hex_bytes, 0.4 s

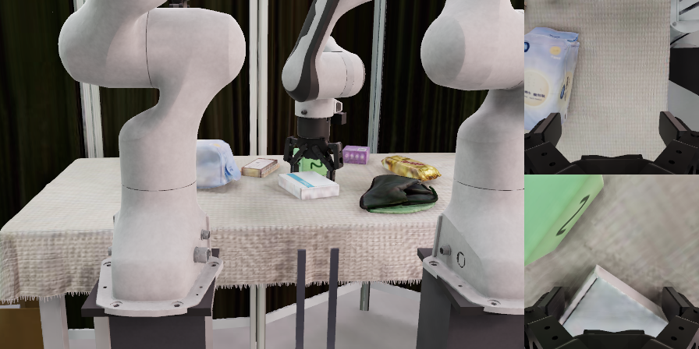R 121 364 1294, 0 100 -1, 83 0 -55, 85. L -158 68 1150, 2 100 1, 3 1 -100, 85. Camera 375, 0 26 97, 100 0 0

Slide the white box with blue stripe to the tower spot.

5588CF7FD800800800003800800800800800800003
